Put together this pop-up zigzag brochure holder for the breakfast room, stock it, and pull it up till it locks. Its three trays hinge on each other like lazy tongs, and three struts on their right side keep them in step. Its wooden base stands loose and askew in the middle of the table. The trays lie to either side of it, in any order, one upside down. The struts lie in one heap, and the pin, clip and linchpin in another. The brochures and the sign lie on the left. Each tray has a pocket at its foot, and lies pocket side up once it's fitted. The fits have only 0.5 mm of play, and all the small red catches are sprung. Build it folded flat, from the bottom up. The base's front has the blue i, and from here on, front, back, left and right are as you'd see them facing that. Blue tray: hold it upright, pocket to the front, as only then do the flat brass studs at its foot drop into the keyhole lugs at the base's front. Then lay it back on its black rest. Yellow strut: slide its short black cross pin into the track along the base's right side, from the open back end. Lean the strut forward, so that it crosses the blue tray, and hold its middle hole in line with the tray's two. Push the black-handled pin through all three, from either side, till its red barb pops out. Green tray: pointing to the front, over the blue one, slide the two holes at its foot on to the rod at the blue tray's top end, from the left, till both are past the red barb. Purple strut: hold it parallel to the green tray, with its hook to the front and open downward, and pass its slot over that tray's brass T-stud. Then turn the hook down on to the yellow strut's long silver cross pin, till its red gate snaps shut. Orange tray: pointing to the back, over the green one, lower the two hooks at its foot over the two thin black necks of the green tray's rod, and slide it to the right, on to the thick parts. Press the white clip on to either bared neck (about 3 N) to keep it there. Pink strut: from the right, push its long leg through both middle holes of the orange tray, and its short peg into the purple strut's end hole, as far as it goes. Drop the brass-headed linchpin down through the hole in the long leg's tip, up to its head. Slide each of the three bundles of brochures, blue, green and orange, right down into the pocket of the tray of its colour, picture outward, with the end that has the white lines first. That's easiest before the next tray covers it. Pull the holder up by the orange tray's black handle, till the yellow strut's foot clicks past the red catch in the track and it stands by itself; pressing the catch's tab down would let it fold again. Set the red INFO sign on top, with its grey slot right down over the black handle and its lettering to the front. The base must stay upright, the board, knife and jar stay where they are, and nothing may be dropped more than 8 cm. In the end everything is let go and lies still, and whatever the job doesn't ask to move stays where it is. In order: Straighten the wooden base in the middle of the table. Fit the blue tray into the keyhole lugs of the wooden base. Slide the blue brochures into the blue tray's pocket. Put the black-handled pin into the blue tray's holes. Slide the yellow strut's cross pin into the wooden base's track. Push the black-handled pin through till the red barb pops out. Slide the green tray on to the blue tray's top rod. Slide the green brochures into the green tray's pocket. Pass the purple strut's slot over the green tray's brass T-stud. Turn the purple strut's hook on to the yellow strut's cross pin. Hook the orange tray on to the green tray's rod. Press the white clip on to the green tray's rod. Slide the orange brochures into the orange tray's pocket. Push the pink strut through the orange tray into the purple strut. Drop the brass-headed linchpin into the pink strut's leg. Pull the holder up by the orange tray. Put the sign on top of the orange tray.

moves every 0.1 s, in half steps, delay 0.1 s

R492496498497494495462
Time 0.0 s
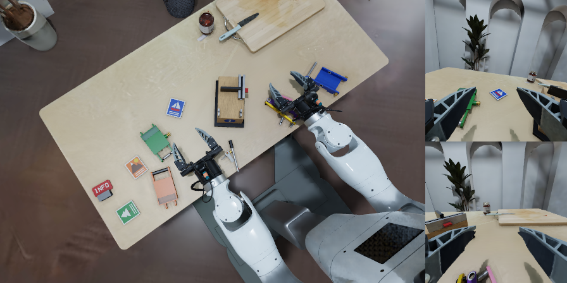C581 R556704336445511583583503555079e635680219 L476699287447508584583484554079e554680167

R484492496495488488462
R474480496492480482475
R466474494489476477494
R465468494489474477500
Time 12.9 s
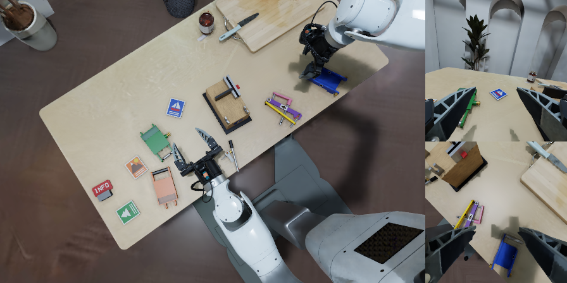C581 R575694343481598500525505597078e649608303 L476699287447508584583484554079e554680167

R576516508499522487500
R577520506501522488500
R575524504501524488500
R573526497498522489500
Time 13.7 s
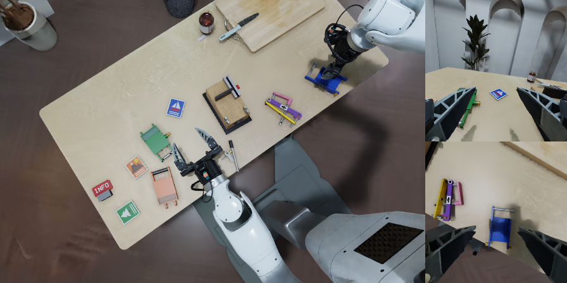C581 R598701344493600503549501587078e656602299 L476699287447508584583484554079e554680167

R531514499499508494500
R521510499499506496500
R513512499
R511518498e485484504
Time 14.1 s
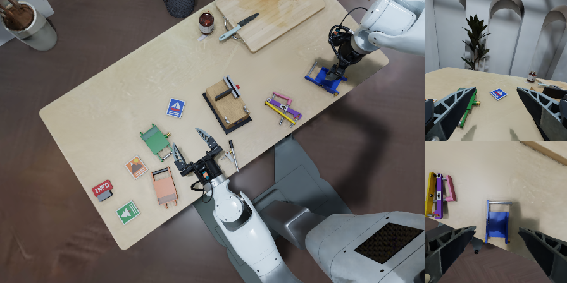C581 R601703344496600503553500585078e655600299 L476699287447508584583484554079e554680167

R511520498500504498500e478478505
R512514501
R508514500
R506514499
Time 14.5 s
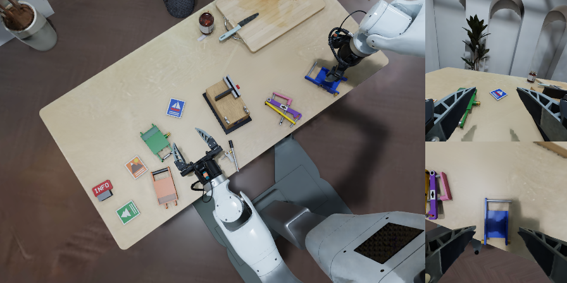C581 R602706344496600503554499584078e653598300 L476699287447508584583484554079e554680167

R506510499e483486504
R504506499e483484504
R506500501
R504500499
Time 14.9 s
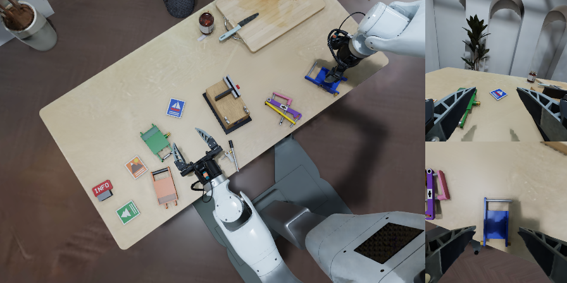C581 R603708344496600503554499584078e651596301 L476699287447508584583484554079e554680167

hold
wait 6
R500518500
R498536500498502500500
R499550498
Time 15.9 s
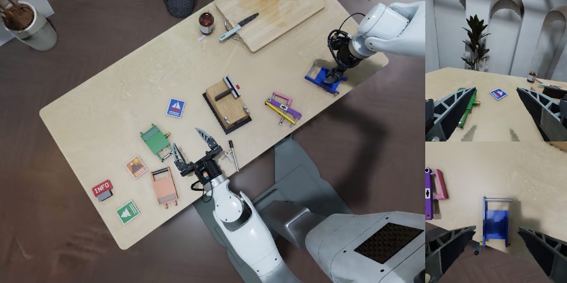C581 R603710344496600503555499584078e650597301 L476699287447508584583484554079e554680167

R496548499e466512514
R498542500e466508512
R502530500
R502526500
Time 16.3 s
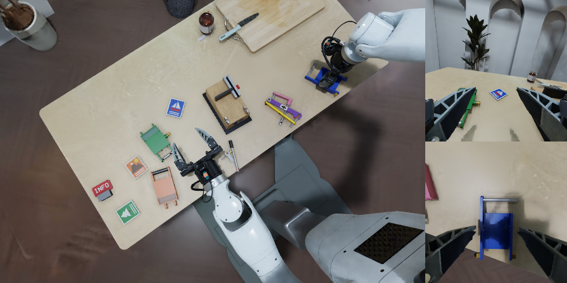C581 R602718344497600503555500583078e645599303 L476699287447508584583484554079e554680167

R498522500
R496520499
R496516499
R496510501
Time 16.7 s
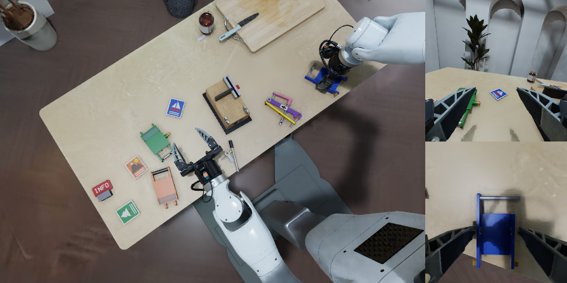C581 R603723344497600502555500583078e643602304 L476699287447508584583484554079e554680167

R496510501e483500504
R496512501e483500504
R502512500
R500508500
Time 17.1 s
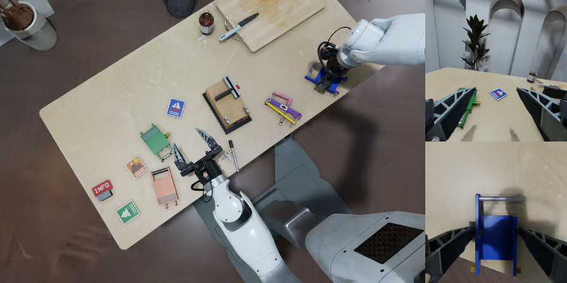C581 R602724344497600503555500583078e641602305 L476699287447508584583484554079e554680167

R498504500
hold
hold
R498500500500500500460
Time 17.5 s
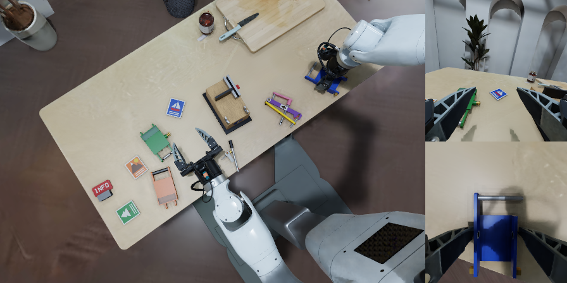C581 R603725344497600503555500583078e640602305 L476699287447508584583484554079e554680167

R498500500500500500460
R498500500500500500460
R498500500500500500460
R498500500500500500460
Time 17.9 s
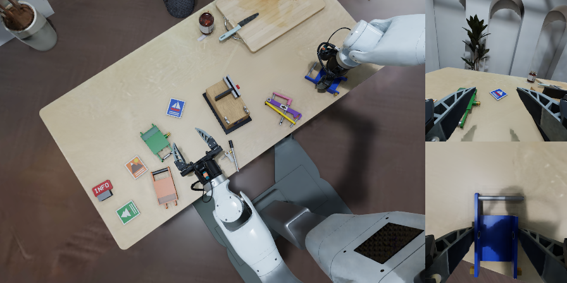C581 R602725344497600502555500583066e641602305 L476699287447508584583484554079e554680167

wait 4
R500474500 L512492501503508495500
R500448500 L524486502504514491500
R480438491496496509490 L528480496505518489500
R463444475489492518490 L532478497507520487500
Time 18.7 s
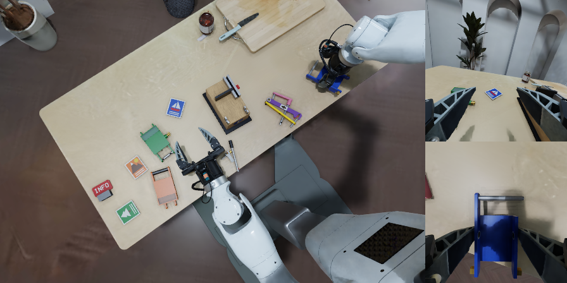C581 R601718343495600501554502584066e643599304 L481696288455509589586477546079e553679164

R458450467487490521490 L530478497507520487500
R458456467487490521490 L532480497507520487500
R453460464487492521490 L532478497507520487500
R453462464487492520490 L532480497507520487500
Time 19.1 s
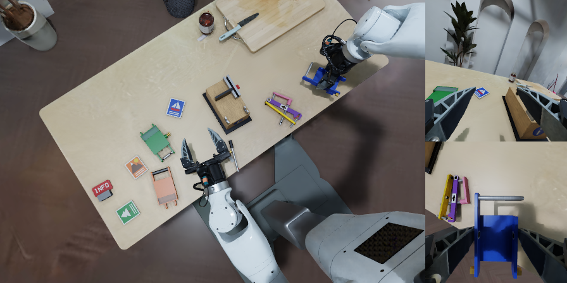C581 R592709335480597489547519586066e647595302 L488692288470507595589466531079e551678161

R449462463489490520490 L532478497507520487500
R449462463489490522490 L533478498507520487500
R450464461487490521490 L531478499507520489500
R451466464487490521490 L531478499505520487500
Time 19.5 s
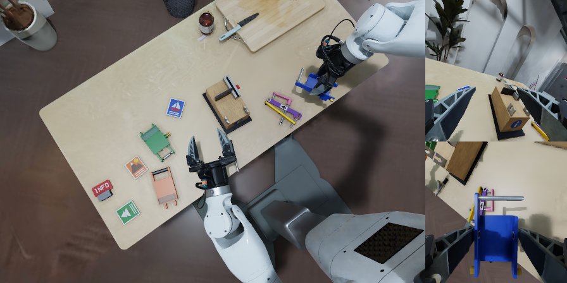C581 R582703328469593480538532587066e648594301 L494688288483505598589457518079e549677158

R448466461487490521490 L532478497507520487500
R452468462487490520490 L532476497507520487500
R450468459487490521490 L532480495507520487500
R448468459487490521490 L532478495507520487500
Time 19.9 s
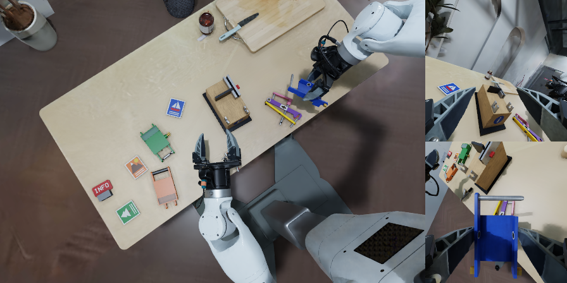C581 R572696320457585469526545585066e648594301 L501684287498501600585448502079e546677157

R449470457485490519490 L530480495507520487500
R448468459485490519490 L531482491507520487500
R448468459487490521490e497520505 L532484487507520487500
R450470461487490521490e497522505 L530486487505520487500
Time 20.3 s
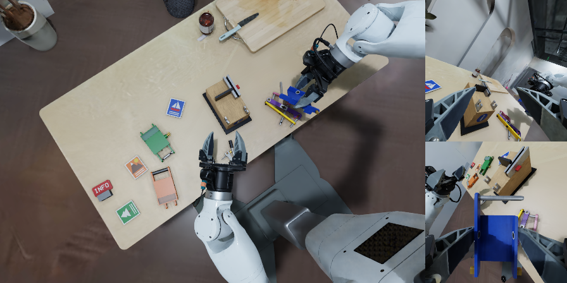C581 R562689311449574457513556582066e646596302 L508679286513494599579440486079e543677156

R450470459487492521490 L529490482505520487500
R450468459487492521490 L528490476507520487500
R451468457485490521490 L526492476507520487500
R450470459485488519490 L522500470505520487500
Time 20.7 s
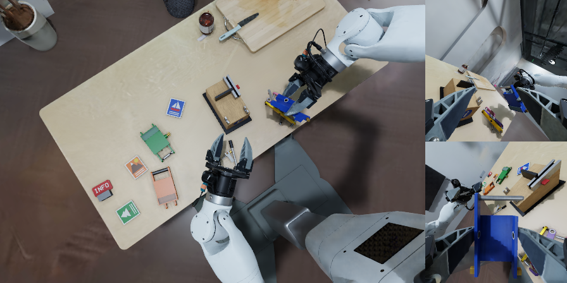C581 R550682302440559445496566575066e643600304 L516676281528486595568433470079e540676154

R448470461487490520490 L517504465505520487500
R450470461487490521490e480526507 L513506464505520487500
R452470460487490521490e480530507 L513506464505520487500
R448468459487490521490 L513506464505520487500
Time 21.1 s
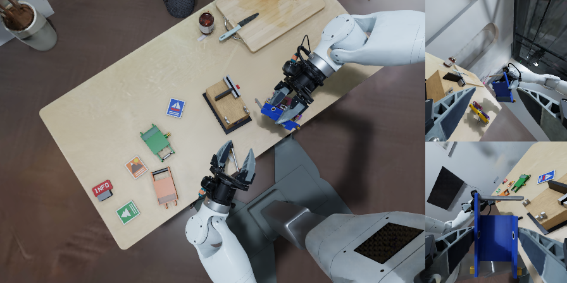C581 R540676294437544436481571568066e637603306 L519675274540478589556429457079e536675152

R450468459487490520490 L514508466505518487500
R473482477491494510490 L509506480502512492500
R478486482494496509490 L512502493501510494500
R474484481493496511490 L517496498504510493500
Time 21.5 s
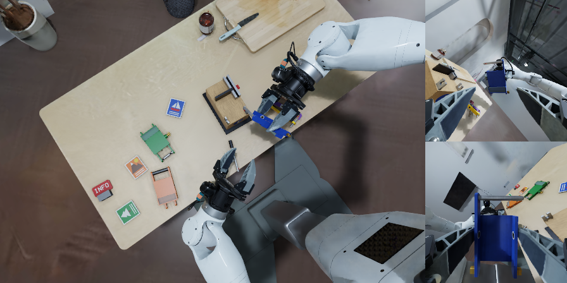C581 R533672288437533430471573561066e633607307 L522676269547473584547427450079e533674151

R475482477491494512490 L518496500504510493500
R481486483494496509490 L514496501503508495500
R488492491497498505490 L508498500
R489492493497498505490e496514501 L507498506
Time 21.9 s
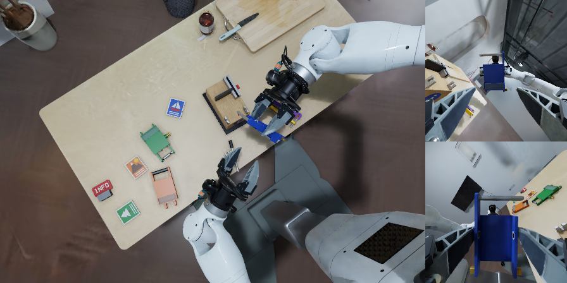C581 R529669284437527427465574557066e630609307 L524675269550469581542427446079e532675152

R489494493e498516501 L508496510
R490492491497498503490 L509494514
R489492493497498505490 L511494513
R491494494497498505490 L509494513
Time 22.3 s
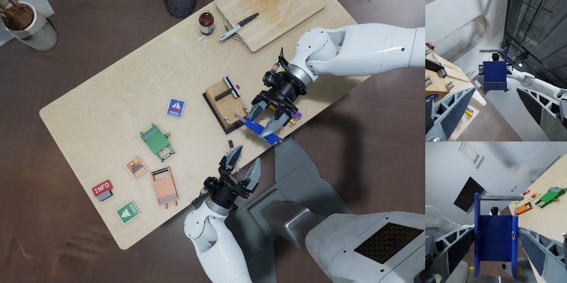C581 R526668282437523426462574555066e629611307 L526675271550469581541426446079e532675153

R491494494499498504490 L509494513
R495494495 L506494510
R497496497 L503496503
R500498500
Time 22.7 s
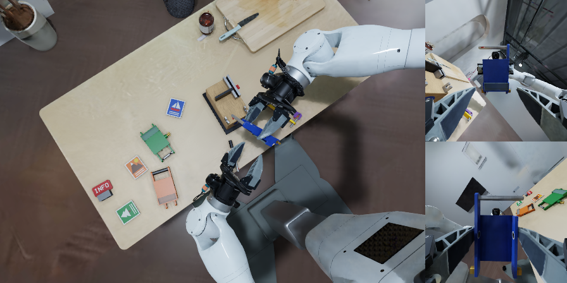C581 R525667281437521425460574554066e627612307 L527674273550469581541426446079e533676154

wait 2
L509496513
L515494522
L520488527
L518488527
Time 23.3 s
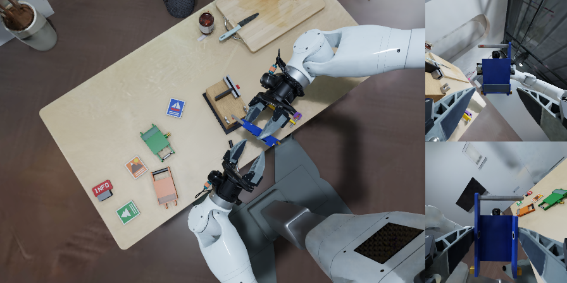C581 R525667281437521425460574554066e627612307 L529673276550469581541426446079e534677156

L517488525
L514490520500502498500
L511492515
L509494514
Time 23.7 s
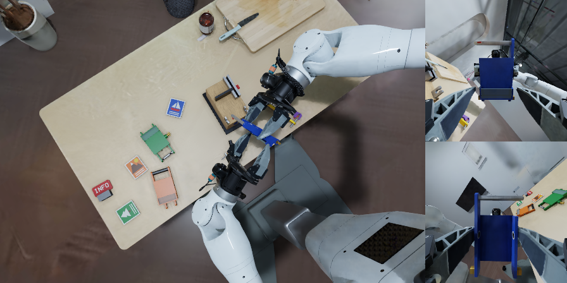C581 R525667281437521425460574554066e627612307 L532671280550469580540426446079e534678159

L507494514
L508494510
L508494510
L508496510
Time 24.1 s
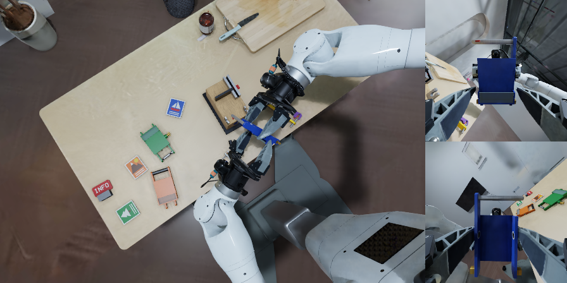C581 R525667281437521425460574554066e627612307 L533671282550469581540426446079e535679160

L504496507
L503498503
hold
hold
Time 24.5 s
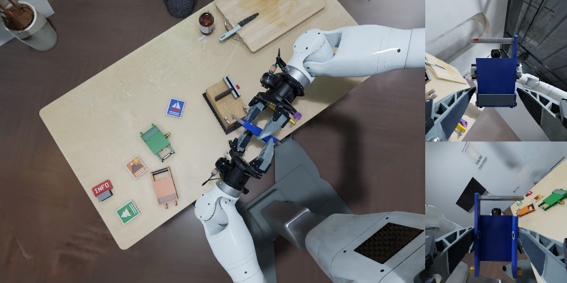C581 R525667281437521425460574554066e628612307 L534670283550468580540426446079e535679161

hold
L500500502500500500460
L500500502500500500460
L500500500500500500460
L500500500500500500460
